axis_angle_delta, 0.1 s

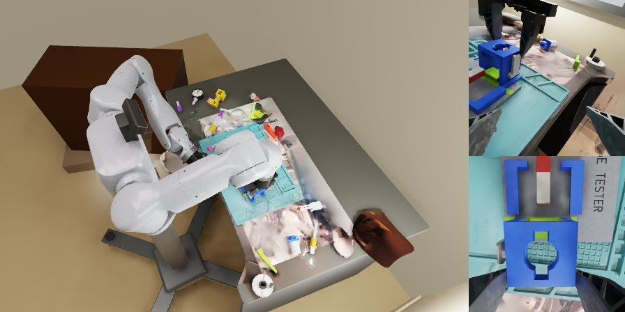R 406 -123 68, 0 0 -100, 100 4 0, 54. L 269 -19 80, 38 -84 -39, -83 -49 26, 82. Camera 68 -577 1118, 26 51 -82, 89 -45 0

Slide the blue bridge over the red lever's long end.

right position: 0.1 0.4 -0.1; rotation: -0.16 -0.47 -0.87 0.2; gripper: 3.8
left position: 0.0 0.0 0.0; gripper: 8.3
